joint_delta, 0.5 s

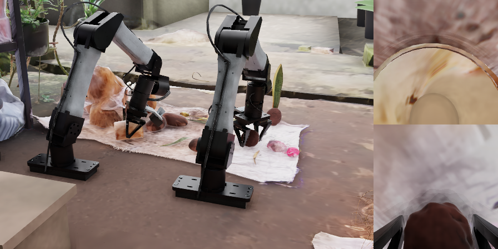R joints -7 115 75 -49 -3 -62, 362 -254 18, 3 5 -100, 83 -56 0, 74. L joints -21 116 77 -69 -12 36, 283 152 29, -22 30 -93, -85 -53 3, 74. Camera -894 -436 524, 90 29 -34, 31 -95 1

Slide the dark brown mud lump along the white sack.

R500500500500500500489 L501497500501503502490
